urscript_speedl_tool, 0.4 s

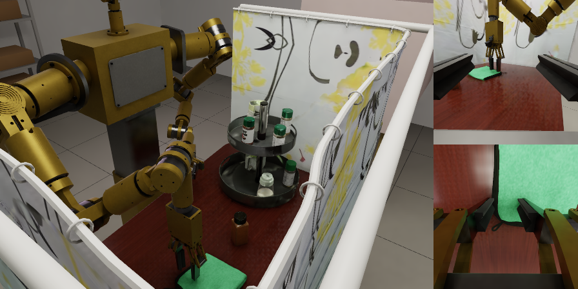R -78 765 604, 1 100 0, 79 -1 -61, 39. L -130 671 900, -3 -10 -99, -100 0 3, 91. Camera 803, 0 52 86, 100 0 0

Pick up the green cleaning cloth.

speedl(in_tool([0.000, -0.010, 0.006, 0.00, 0.00, 0.00]), a=5) # right
rq_move(144) # right
speedl(in_tool([0.000, 0.000, 0.000, 0.00, 0.00, 0.00]), a=5) # left
rq_move(0) # left
